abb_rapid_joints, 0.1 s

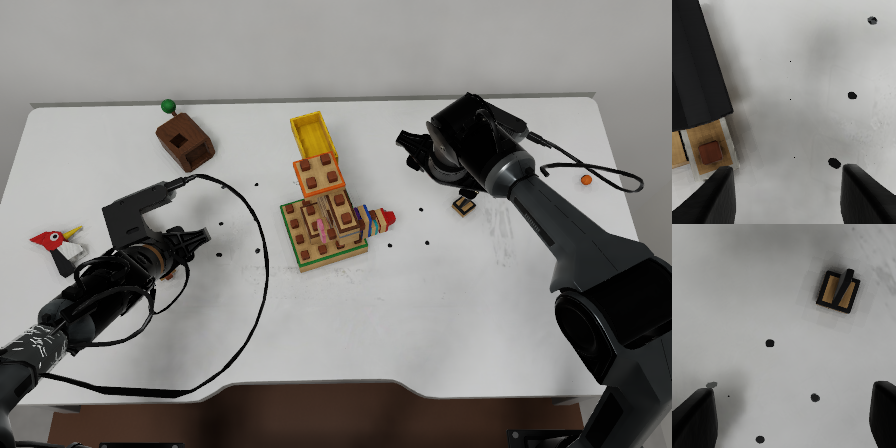R joints 26 112 -94 -18 64 65, 415 -169 168, 30 -14 -94, -56 -83 -6, 63. L joints -13 81 -37 36 21 -67, 324 271 121, 54 6 -84, 33 -93 15, 45. Camera -1 4 850, 44 0 -90, -2 -100 -1
T_ROB_R: MoveAbsJ [26.1,111.9,-93.6,-17.7,64.0,64.9], vmax, fine, tool0;
T_ROB_R: g_MoveTo 62.6;
T_ROB_L: MoveAbsJ [-12.6,81.0,-37.4,36.0,21.2,-66.5], vmax, fine, tool0;
T_ROB_L: g_MoveTo 45.5;

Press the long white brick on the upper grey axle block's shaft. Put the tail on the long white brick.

T_ROB_R: MoveAbsJ [22.8,115.5,-92.6,-17.9,63.0,70.2], vmax, fine, tool0;
T_ROB_R: g_MoveTo 62.1;
T_ROB_L: MoveAbsJ [-14.2,81.5,-38.7,34.3,29.1,-72.0], vmax, fine, tool0;
T_ROB_L: g_MoveTo 46.0;
